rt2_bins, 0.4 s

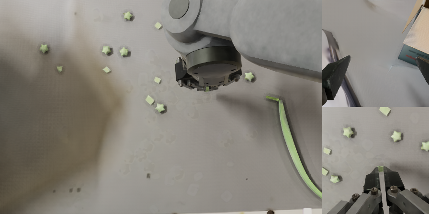R 360 -201 34, 0 0 -100, 11 -99 0, 9. L 289 580 254, 71 -39 -59, -47 -88 1, 88. Camera 146 -197 857, 21 8 -97, 3 -100 -8

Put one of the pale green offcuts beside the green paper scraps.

0 161 112 135 127 129 94 239 128 128 128 128 128 128 0
